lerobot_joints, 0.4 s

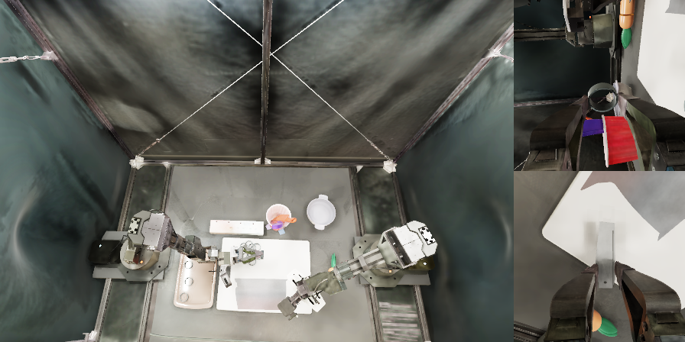R joints 21 8 29 1 55 -20, -123 -162 50, 1 -3 -100, 76 65 -2, 17. L joints -4 22 53 -4 -73 93, -7 3 113, 0 -100 -4, 0 4 -100, 30. Camera -219 15 1234, 45 1 -89, 2 -100 0
{"right_j1.pos": 20.8, "right_j2.pos": 7.6, "right_j3.pos": 28.8, "right_j4.pos": 1.2, "right_j5.pos": 55.5, "right_j6.pos": -19.7, "right_grip.pos": 26, "left_j1.pos": -4.0, "left_j2.pos": 21.7, "left_j3.pos": 52.9, "left_j4.pos": -4.4, "left_j5.pos": -72.6, "left_j6.pos": 92.5, "left_grip.pos": 46}

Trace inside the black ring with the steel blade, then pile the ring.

{"right_j1.pos": 12.2, "right_j2.pos": 6.0, "right_j3.pos": 23.6, "right_j4.pos": 0.9, "right_j5.pos": 60.9, "right_j6.pos": -12.6, "right_grip.pos": 0, "left_j1.pos": -4.0, "left_j2.pos": 21.7, "left_j3.pos": 52.9, "left_j4.pos": -4.4, "left_j5.pos": -72.6, "left_j6.pos": 92.5, "left_grip.pos": 22}
